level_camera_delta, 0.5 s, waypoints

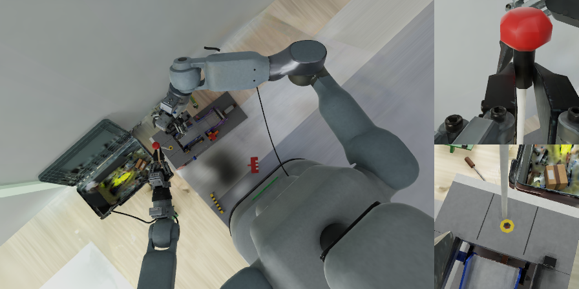R -201 902 94, -36 77 -53, -86 -6 51, 100. L -213 834 37, -14 19 97, 99 -1 14, 11. Camera 1283, 0 100 6, 100 0 0

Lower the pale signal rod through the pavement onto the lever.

R500500500500500500501 L502640502502501500489
